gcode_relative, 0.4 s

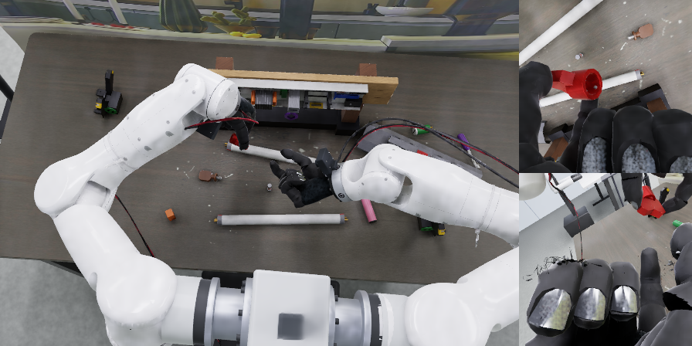R 348 22 283, 79 60 -15, 55 -59 59, 21, tips 6 -143 200, 6 -166 193, 2 -128 109, 15 -127 98, 24 -125 89. L 382 112 280, -60 -33 -73, 74 13 -66, 35, tips -18 135 194, -10 177 189, -18 123 105, -6 123 93, 0 126 80. Camera -41 48 1253, 34 1 -94, 7 -100 1

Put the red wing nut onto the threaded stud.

T1 G91 G1 X0.0 Y0.0 Z0.0 A0.0 B0.0 C0.0 S20.0
T2 G91 G1 X-3.0 Y-21.2 Z10.1 A-0.7 B1.7 C-3.4 S0.0
